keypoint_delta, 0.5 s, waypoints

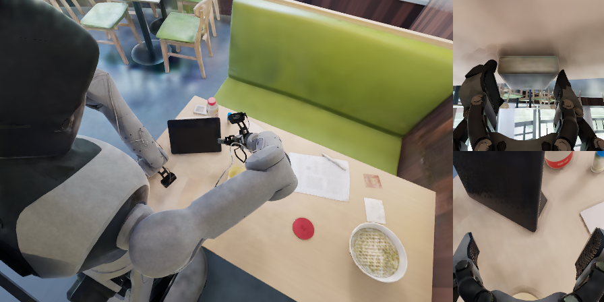R 19 867 580, -59 59 55, 80 34 49, 120. L -361 973 466, -37 88 29, -63 0 -78, 66. Camera 993, 1 86 50, 100 -1 0

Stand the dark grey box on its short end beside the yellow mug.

R500500500504501502497498498 L512446501526501533476501469
